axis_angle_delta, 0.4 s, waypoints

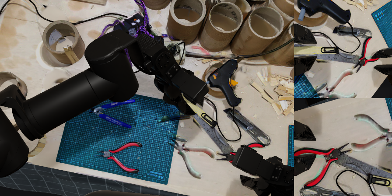R 192 -242 19, 5 16 -99, 95 -30 0, 29. L 331 -73 30, -24 -55 -80, -85 52 -10, 27. Camera 158 24 851, 20 4 -98, 18 -98 0

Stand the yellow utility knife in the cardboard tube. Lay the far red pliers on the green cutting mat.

right position: 0.1 0.1 -0.2; gripper: 0.8
left position: -0.1 -0.3 -0.4; rotation: -0.01 -1.00 -0.05 0.4; gripper: 1.6
